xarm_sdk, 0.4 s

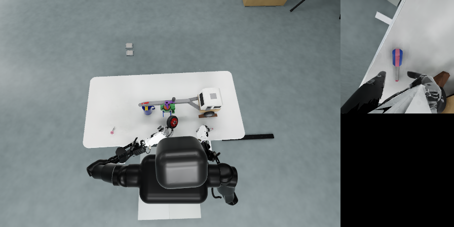R 280 -228 49, 22 -35 -91, 85 53 0, 37, tips -17 115 200, -17 168 214, -29 117 165, -49 121 160, -70 124 156. L 280 14 213, 73 -62 -29, -36 -70 61, 23, tips 19 107 206, 21 162 209, 30 114 158, 51 119 153, 72 125 149. Camera 2 26 1207, 35 -1 -94, 0 -100 1
right.set_servo_cartesian([279.9, -227.7, 48.8, 180.0, 24.3, 122.2])
right.set_gripper_position(324)
right.move_thumb(-17.1, 114.9, 200.1)
right.move_index(-17.2, 168.3, 214.2)
right.move_middle(-28.7, 117.2, 164.8)
right.move_ring(-49.4, 121.1, 159.9)
right.move_little(-69.8, 124.1, 155.5)
left.set_servo_cartesian([279.7, 13.5, 213.0, 115.3, -47.3, 30.2])
left.set_gripper_position(197)
left.move_thumb(19.3, 107.5, 206.1)
left.move_index(21.4, 162.1, 209.1)
left.move_middle(30.2, 114.3, 157.6)
left.move_ring(51.0, 119.3, 153.0)
left.move_little(71.7, 124.6, 148.8)

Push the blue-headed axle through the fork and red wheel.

right.set_servo_cartesian([279.8, -227.6, 35.1, 180.1, 24.2, 122.3])
right.set_gripper_position(302)
left.set_servo_cartesian([279.6, 13.5, 213.0, 115.3, -47.3, 30.2])
left.set_gripper_position(0)
left.move_thumb(19.2, 107.4, 206.1)
left.move_index(21.4, 161.9, 209.1)
left.move_middle(30.1, 114.3, 157.4)
